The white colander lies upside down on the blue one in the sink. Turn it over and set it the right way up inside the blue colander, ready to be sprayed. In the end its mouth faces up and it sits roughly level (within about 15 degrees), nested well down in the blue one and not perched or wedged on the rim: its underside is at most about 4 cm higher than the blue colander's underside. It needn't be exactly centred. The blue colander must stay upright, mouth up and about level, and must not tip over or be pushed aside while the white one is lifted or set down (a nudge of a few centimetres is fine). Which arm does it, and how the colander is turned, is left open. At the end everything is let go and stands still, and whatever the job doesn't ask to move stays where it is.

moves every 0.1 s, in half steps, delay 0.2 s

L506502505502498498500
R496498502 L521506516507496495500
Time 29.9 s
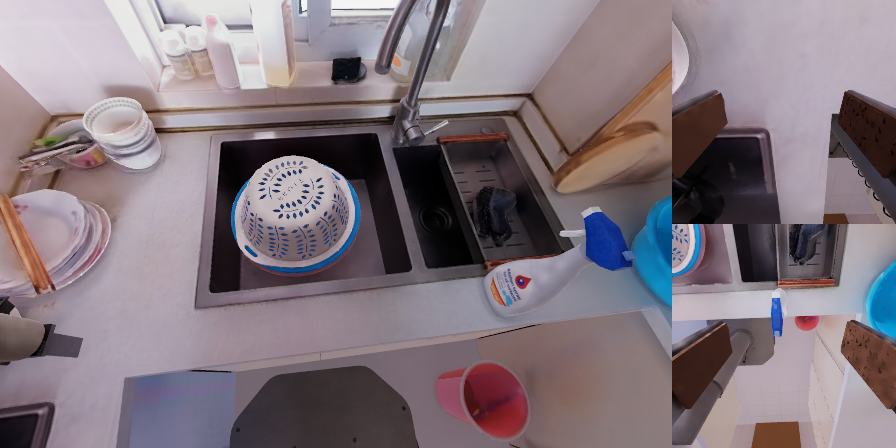C562 R591548296501600500600499509084 L397624262501600500599499511084

R496496502 L539512530511490487500
L558516542514486481500
L573516551516482476500
L584512561519478470500
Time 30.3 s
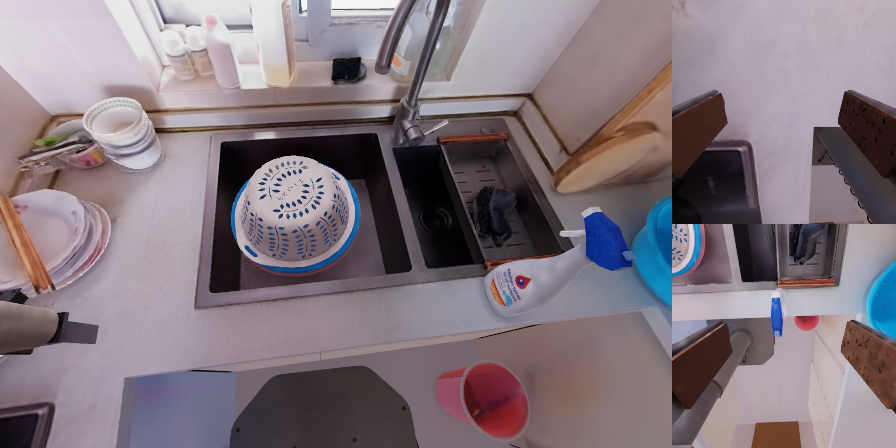C562 R591548296501600500600499509084 L402626268508599507598490517084

L590506563519476466500
L594498564520476462500
L592490561518474460500
L589482559516474459500
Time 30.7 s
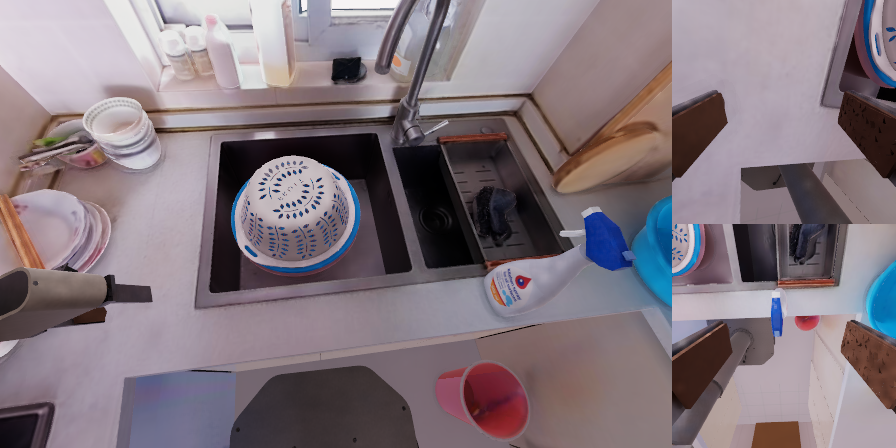C562 R591548296501600500600499509084 L421627282529592526588463531084

L581476552514476461500
L572472545512480463500
L561470538510484465500
L545472529507486471500
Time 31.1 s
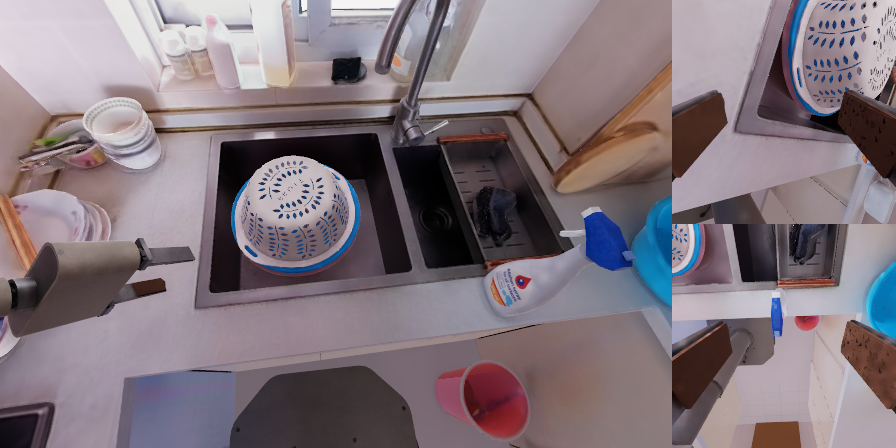C562 R591548296501600500600499509084 L438622296549575544565435540084

L532480517504490478500
L521488508501494488500
L510496501
L506498499
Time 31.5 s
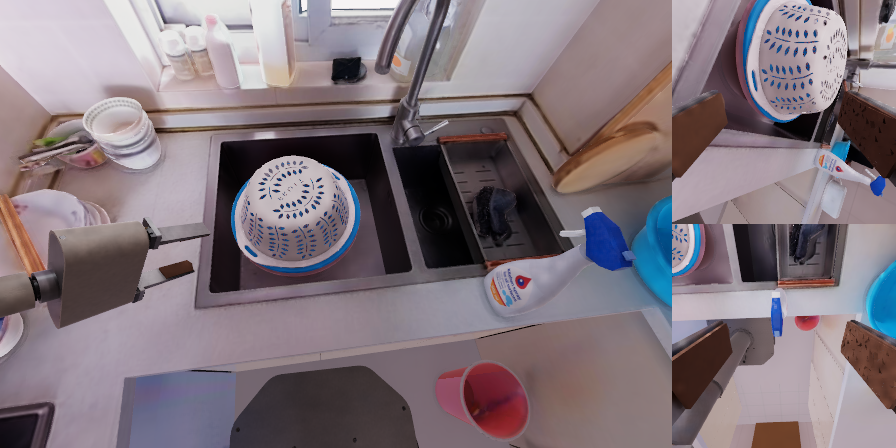C562 R591548296501600500600499509084 L446617302557562553546422542084

L504500498
L504500496
L504500496
L504500496
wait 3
R493506509500504502500
R473524531501512506500
R448546559503524512500
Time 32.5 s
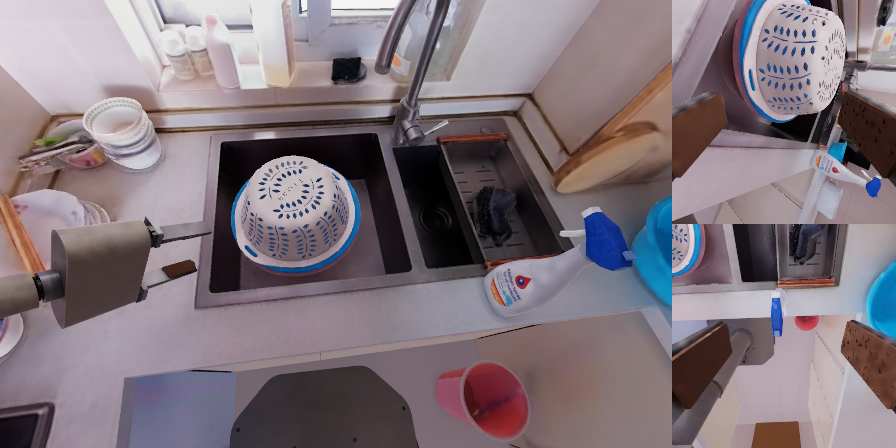C562 R590548297501600501600499509084 L447617302558562554545421542084

R426570581502536518500
R408596599502544522500
R396618612502550524500
R388638616499554526500
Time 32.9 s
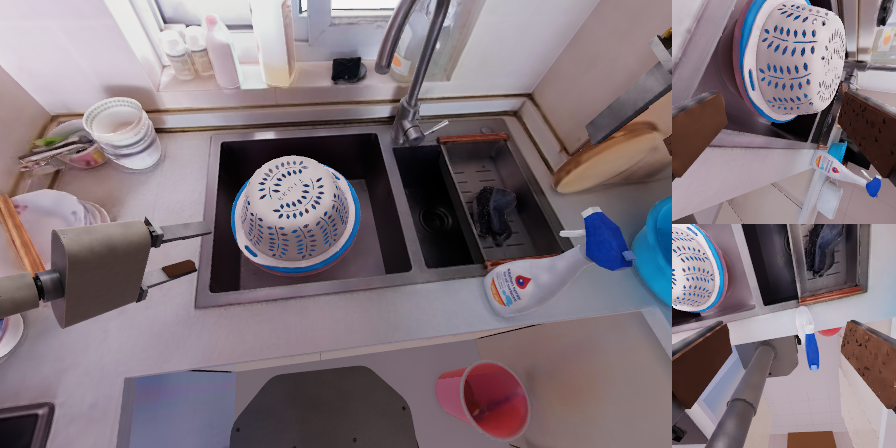C562 R577559311490599505599511487084 L447617302558562554545421542084

R385654609497556528500
R384666597495556530500
R389670581495554530500
R397668562493550529500
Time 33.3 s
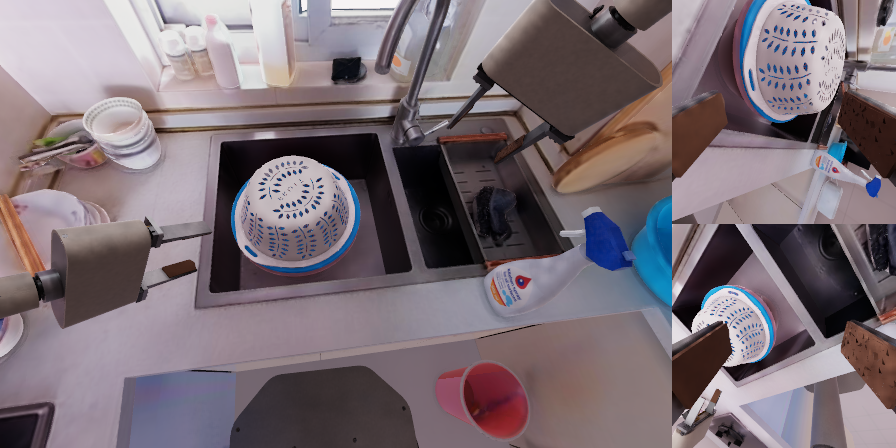C562 R553588337473595514580530448084 L447617302558562554545421542084

R406660541491544527500
R419644524492538523500
R433620509492530519500
R450590501494522516500
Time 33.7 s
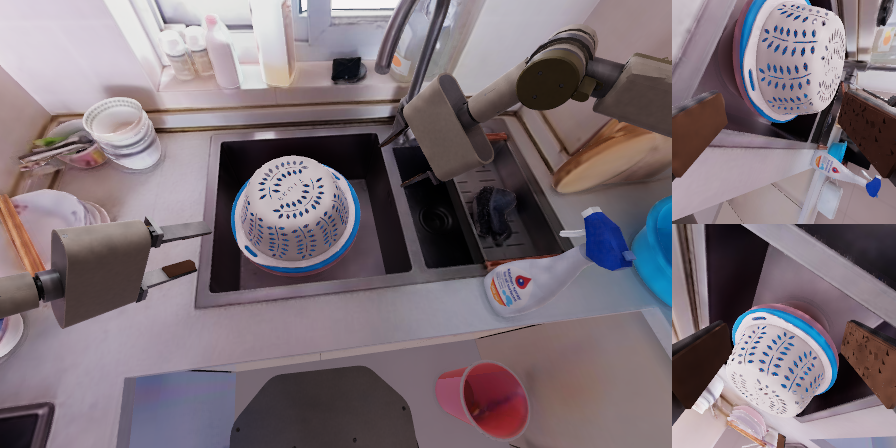C562 R532620351459588523547542422084 L447617302558562554545421542084

R472554497497512510500
R490522497
R498506498
hold
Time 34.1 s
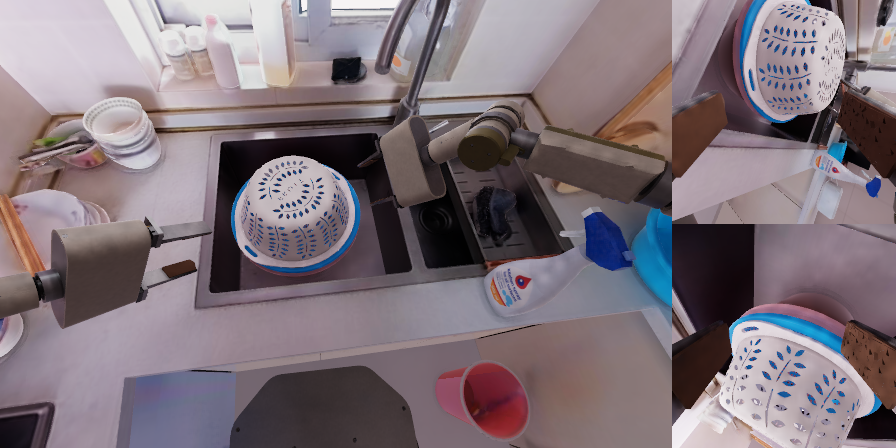C562 R524636351455585526531543415084 L447617302558562554545421542084

hold
hold
R493504509502496498460 L504504504504500496460
R486508517504492498460 L507510509507500495460
R480508518504490498460 L509516507507500495466
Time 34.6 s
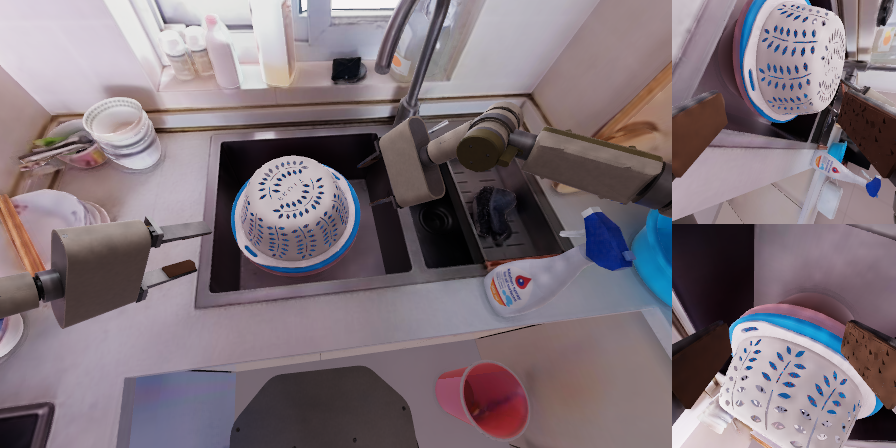C562 R524637352455585526532543415074 L447617302558561554545421542074

R480508518504490496460 L509516507507498495481
R480508518504492496467 L508516505505498494493
R480508518504492498484 L506516505507498495500
R480508518504490498500 L506516505507498495500
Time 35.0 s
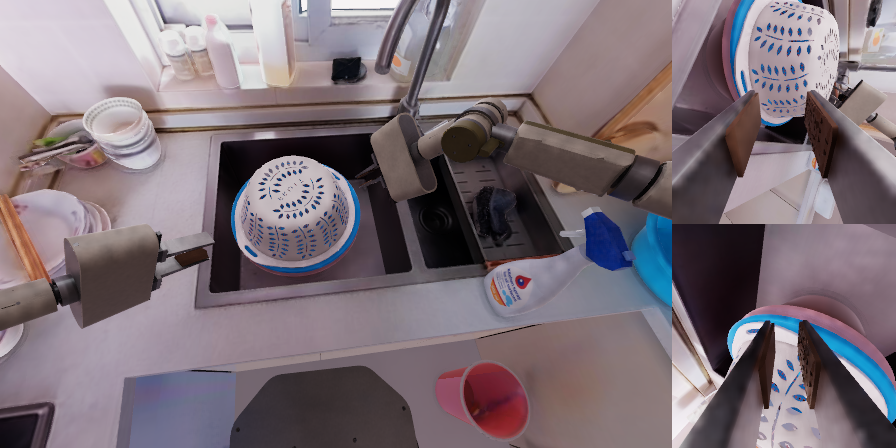C562 R520639356454585526538545419008 L449619304560556557541417538032

R480510516504490498500 L506516503507498495500
R478510516504490498500 L504516502507498495500
R478510516504490496500 L504516502507498495500
R477508514504492496500 L502516502507498495500
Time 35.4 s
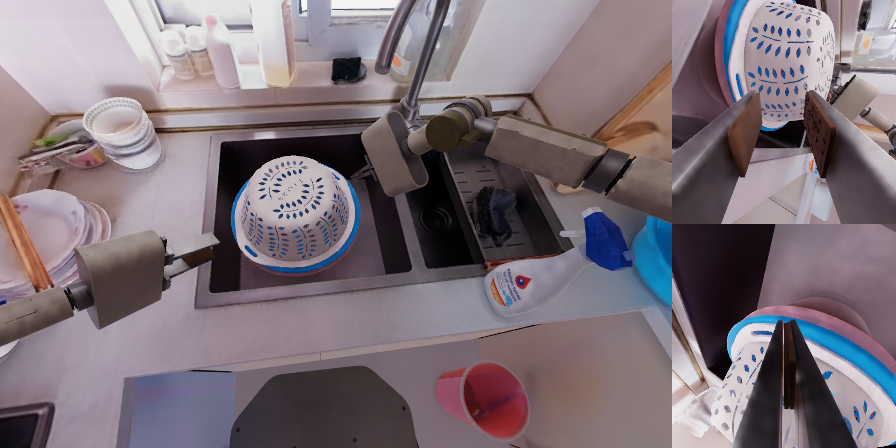C562 R517641360454585526545547424000 L450622305561550561537413534030

R475508512504492498500 L502516502507498495500
R476510502504490498500 L500516502507496495500
R477510492504490496500 L500516500506496497500
R477508486502494498500 L500512498
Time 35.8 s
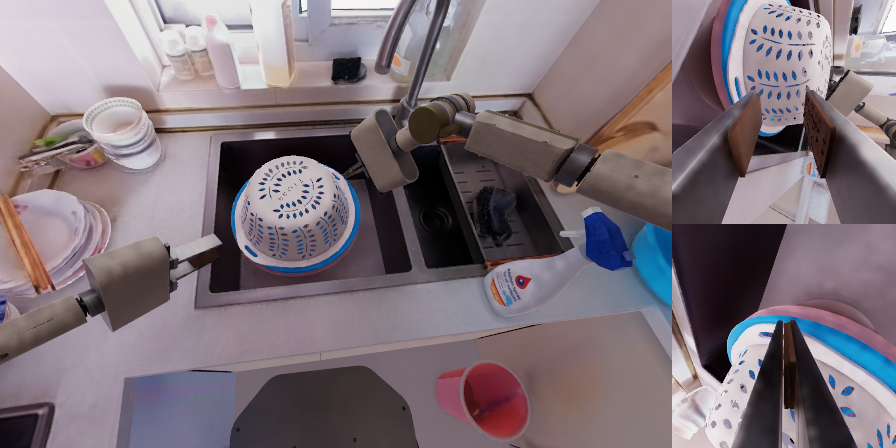C562 R512642363454585526551549429000 L451625306562544565533410529030

R477506484 L502504498
R478504482
R478504482
R485504488
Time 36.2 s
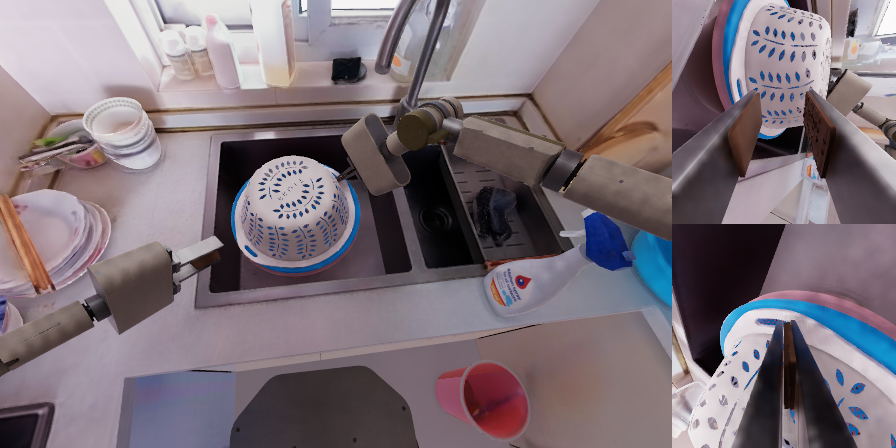C562 R508643360454585525554549432000 L451626306562542567532409528030

R491506493
R489506491
R493516493
R496522498
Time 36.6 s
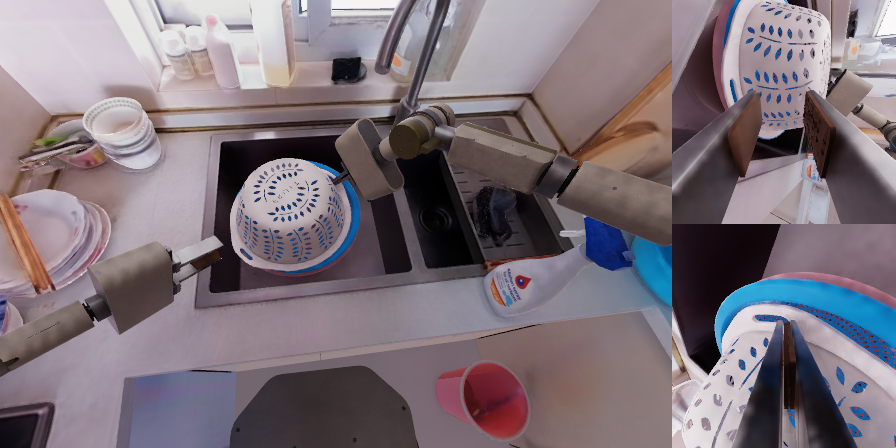C562 R505644358454585525554549432000 L451627306561542567532409528030

R498520498
R498518498
R496518498
R496516496
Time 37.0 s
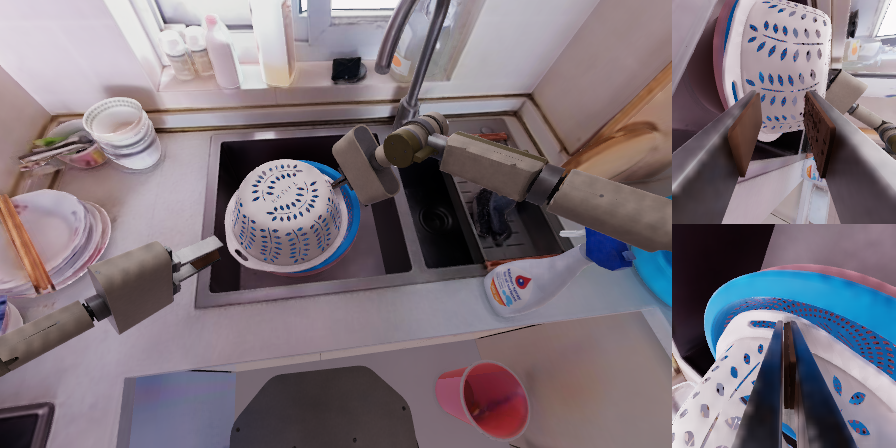C562 R504648357454585525554549432000 L450627306561542567532409528030

R496514496
R498514498
R498508498
R498508498
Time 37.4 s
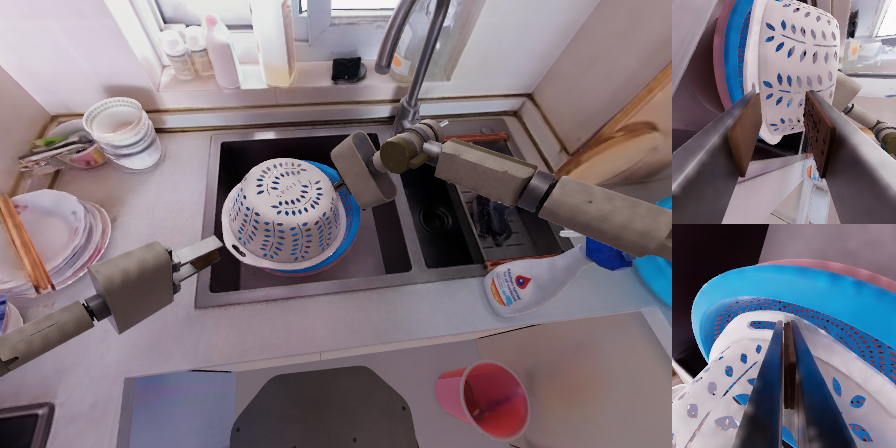C562 R503651357454585525554549432000 L450627306561542567532409528030

R496508498
R496510496
R496508496
R498508498
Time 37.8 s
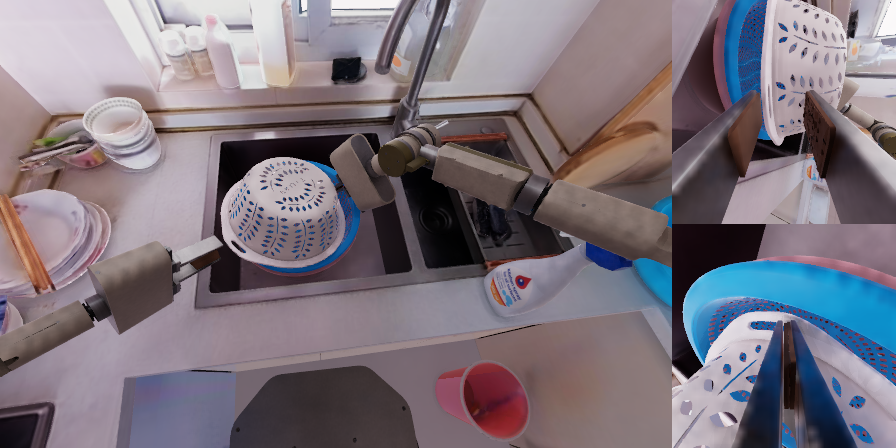C562 R502653356454585525554549432000 L450627306561542567532409528030

R498506498
R498506498
R498506498
R496506498
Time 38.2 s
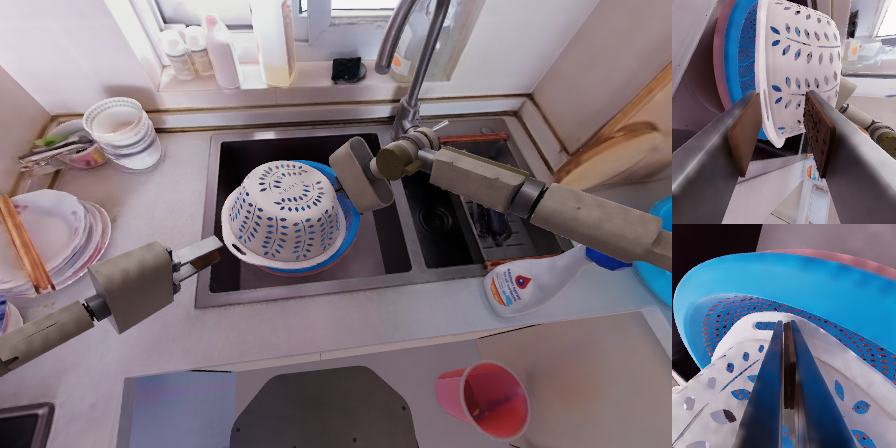C562 R502654356454585525554549432000 L450627306561542567532409528030

R498506498
R498504498
R498504498
R498504500
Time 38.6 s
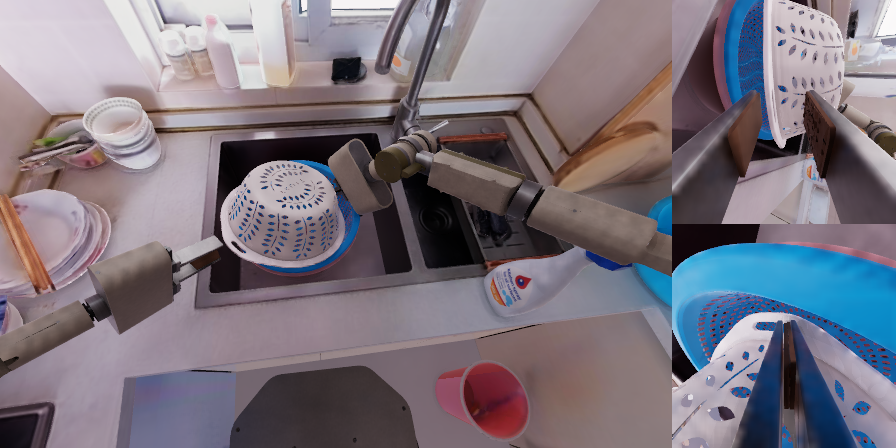C562 R501655355454585525554549431000 L450627306561542567532409528030

R498506498
R498504498
R498504498
R498504500
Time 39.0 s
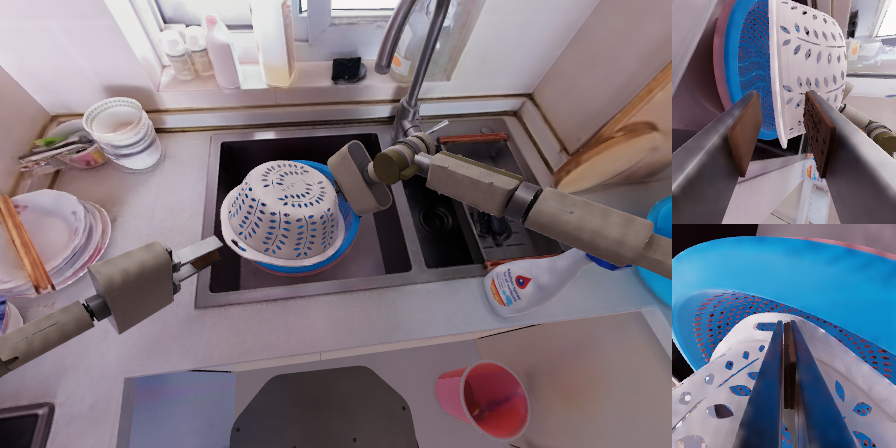C562 R501656355454585525554549432000 L450627306561542567532409528030

R498506498
hold
hold
hold
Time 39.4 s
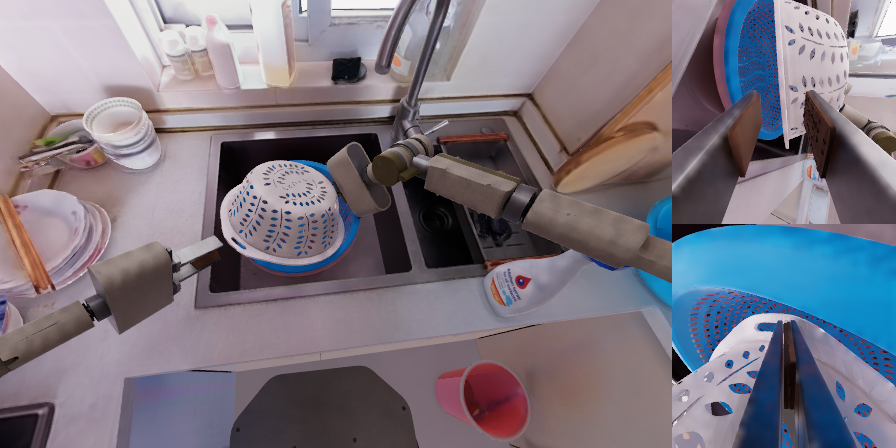C562 R501657355454585525554549432000 L450627306561542567532409528030

hold
L508502505494500499500
L513502511490500497500
L517500514490500497500
L515500512490500499500
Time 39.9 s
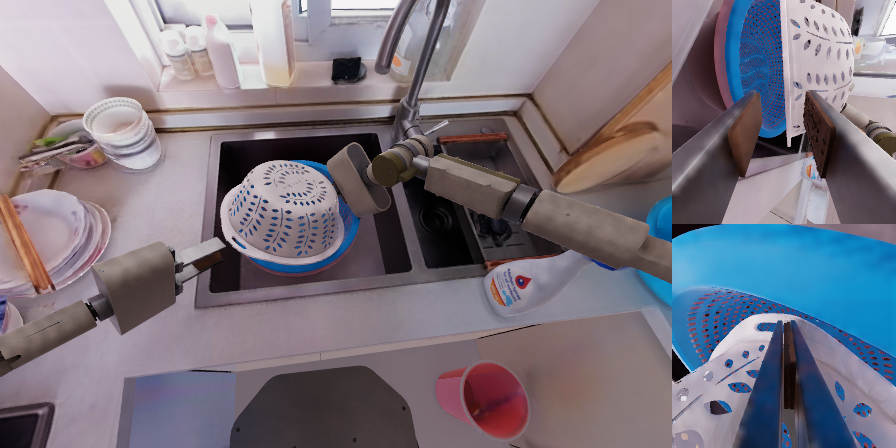C562 R501657355454585525554549432000 L452627306562543566531410531030

L509498507
L507500507
L507504509
L509504509
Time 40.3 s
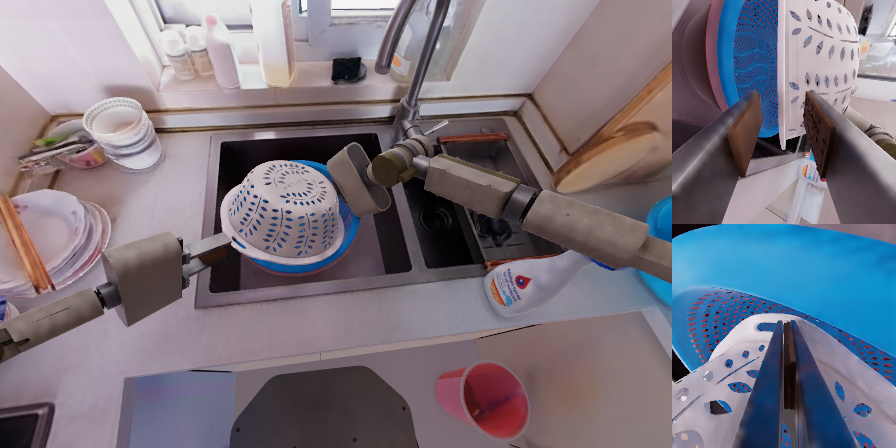C562 R501657355454585525554549431000 L454627308563546563530411535030

L509504507
L507504507
L505504507
L506502505
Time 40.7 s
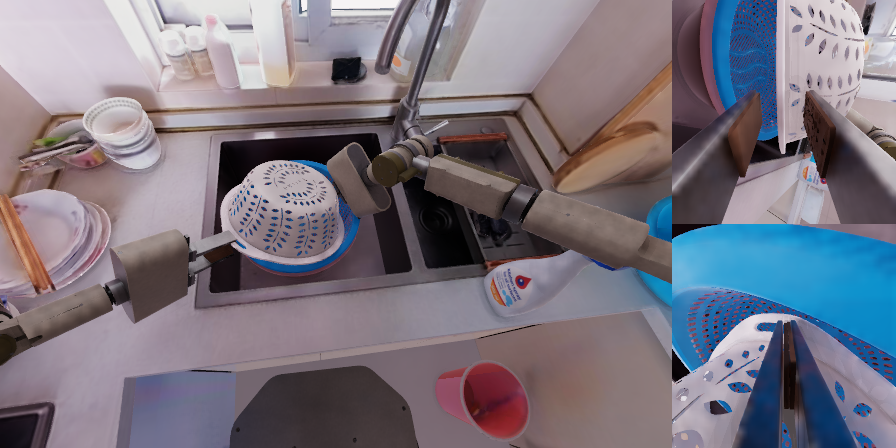C562 R501657355454585525554549432000 L456628310563546563530411535030

L506502505
L506502505
L504502504
L504502504
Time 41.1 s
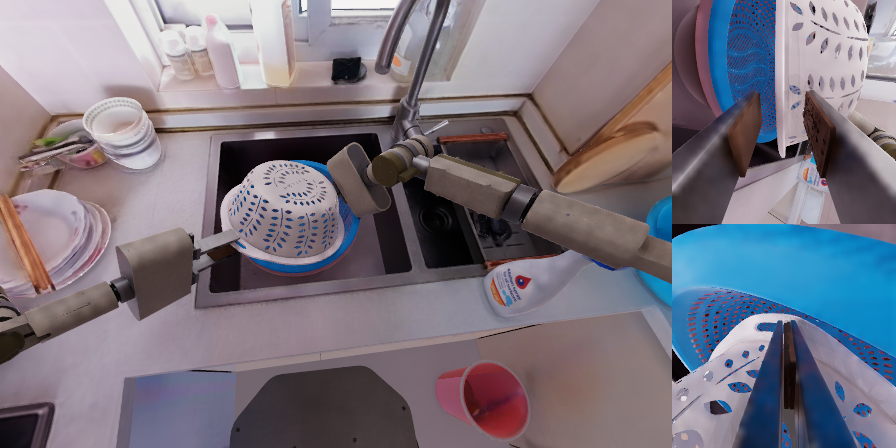C562 R501657355454585525554549432000 L457629311563546563530411535030

L504502504
L504502502
L504502502
L504502502
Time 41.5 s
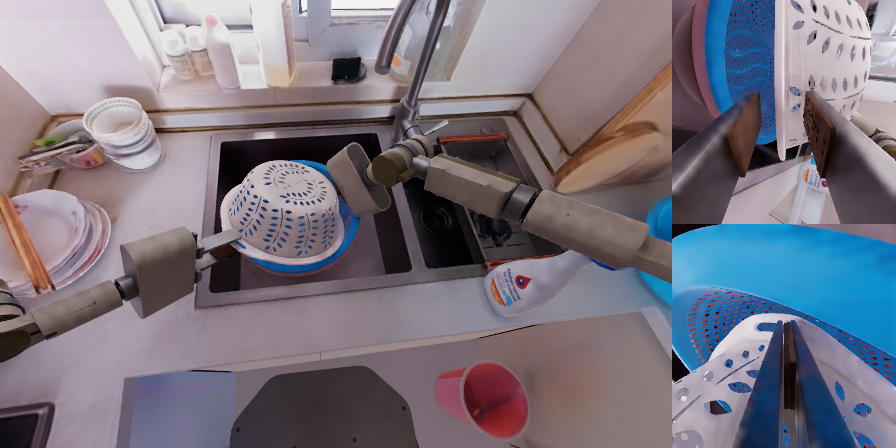C562 R501657355454585525554549431000 L458630312562546563530411535030

L504502504
L502502504
L504502502
L504502502
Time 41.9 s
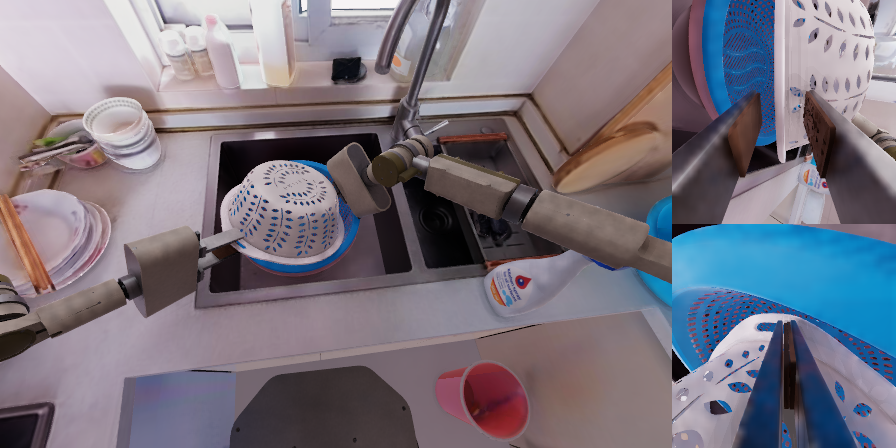C562 R501657355454585525554549432000 L458630312562546563530411535030

L504502504
hold
hold
hold
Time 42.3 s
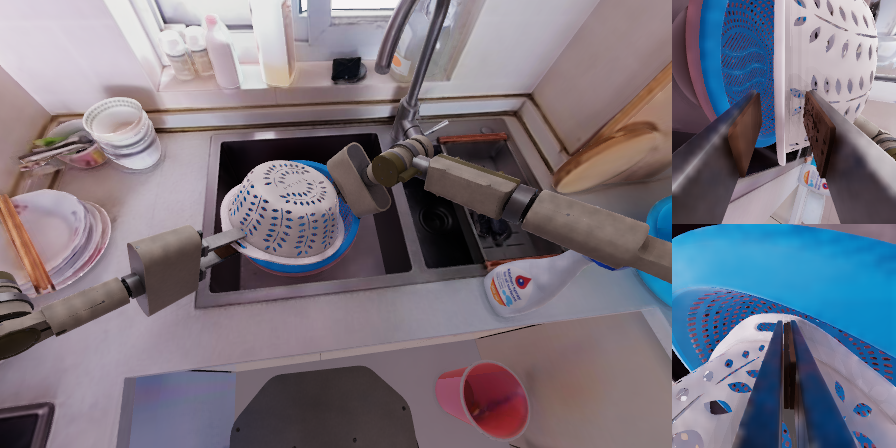C562 R501657355454585525554549432000 L459631313562546563530411535030

hold
hold
L500500500500500500469
L500500500500500500469
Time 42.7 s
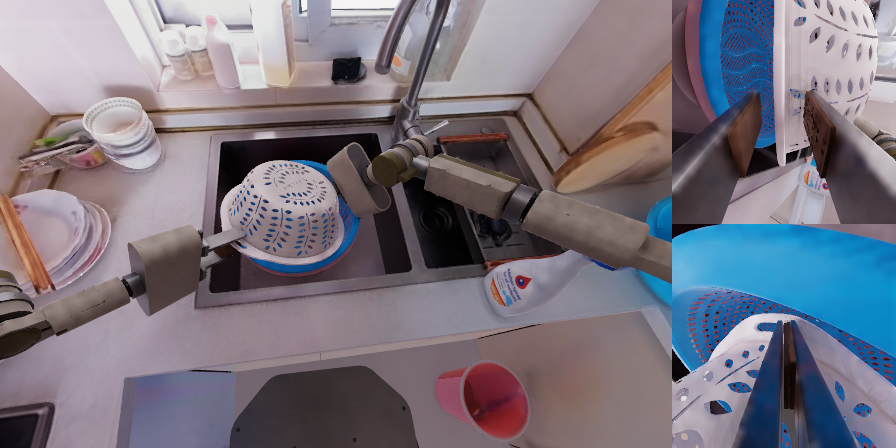C562 R501657355454585525554549431000 L459631313562546563530411535030

L500500500500500500490
hold
hold
hold
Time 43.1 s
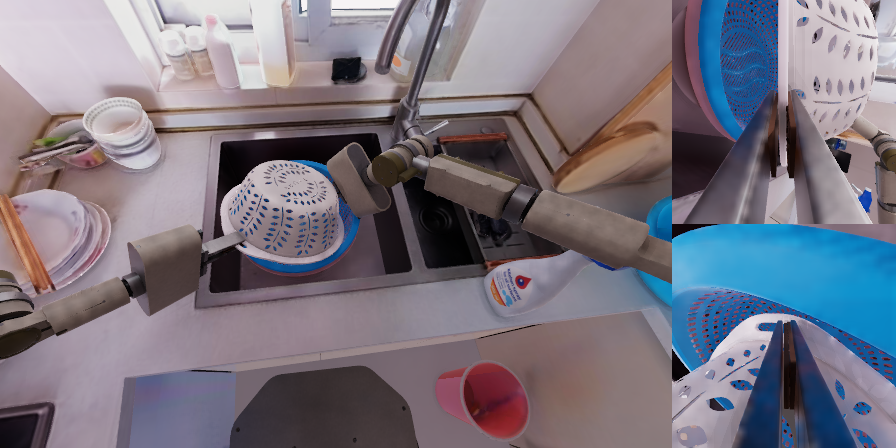C562 R501657355454585525554549432000 L459631313562546563530411536004

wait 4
R502490500 L500498500
R504478500 L500494500
R504476500 L500490500
R504476500 L500488500
R506476501 L500488500
R506474501 L500488500
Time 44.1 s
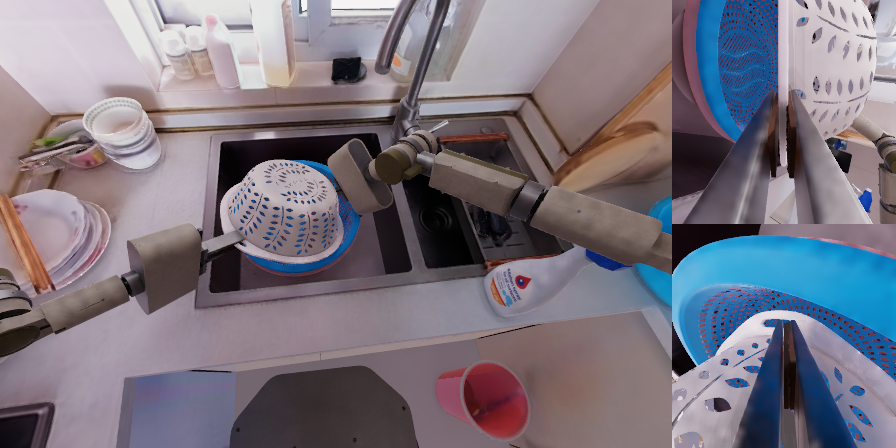C562 R501654355454585525554549432000 L459630313562546563530411535004

R506476503 L500486500500502500496
R506476503 L500486500
R508476503 L500486500
R512476505 L500488502
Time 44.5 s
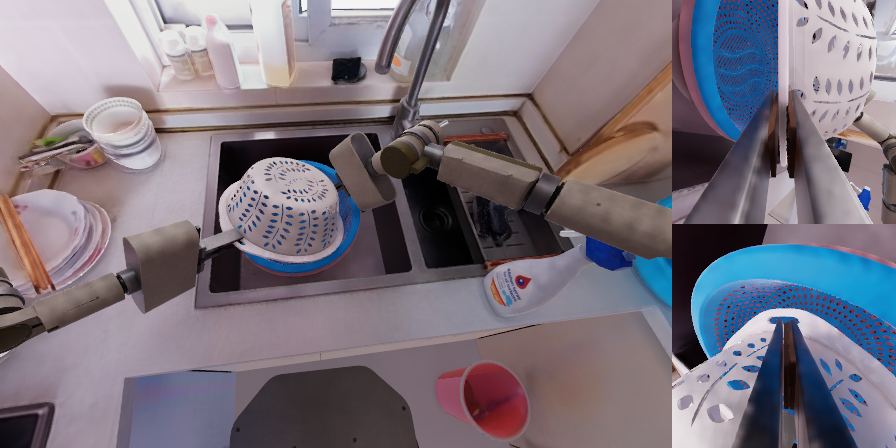C562 R502649355454585525554550432000 L459627313562547563531412535004

R515480508 L500486502
R517482508 L500486500
R519486510 L500486502502500498496
R521488512 L502486504504500496496
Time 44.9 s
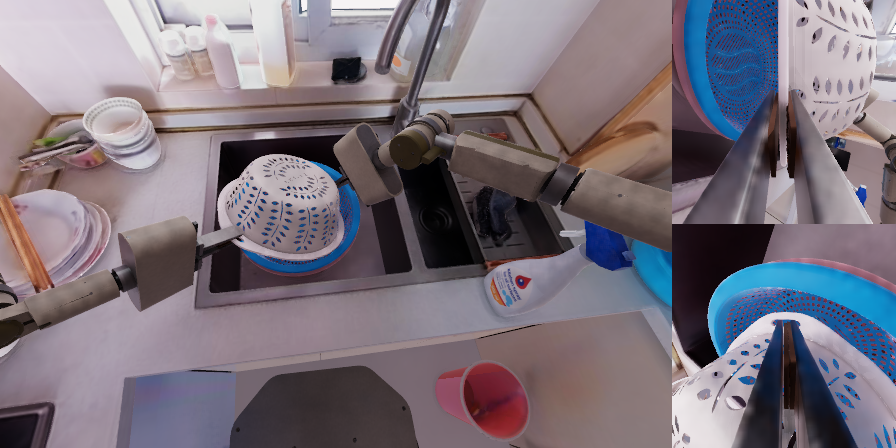C562 R505644355454585525554550432000 L459625313563547562531412535004

R521492512 L501486506505498494496
R521494510 L501488506505496494496
R521496510 L501488506505496494496
R523496512 L503486506507496495496
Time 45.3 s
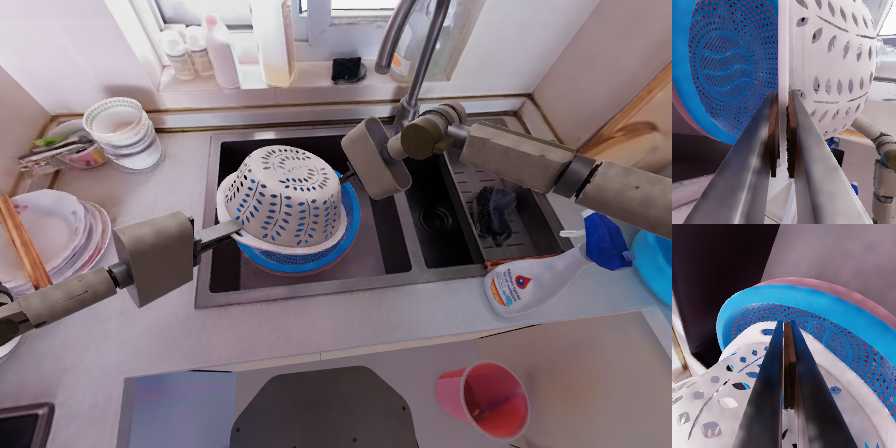C562 R508642357453585525554550432000 L459621315564543564528410533004

R523496512 L503486508507494495496
R523496510 L503488508507492495496
R523494508 L503488506496486483496
R523492508 L504490504484482474496
